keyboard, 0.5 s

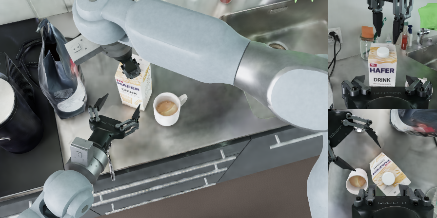R -85 761 426, 6 97 22, -47 -16 87, 48. L -106 832 368, 31 34 89, 94 -1 -33, 90. Camera 1002, 0 93 38, 100 0 0

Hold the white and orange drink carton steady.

R> r1 q1 l2 L> d3 w4 e1 x1
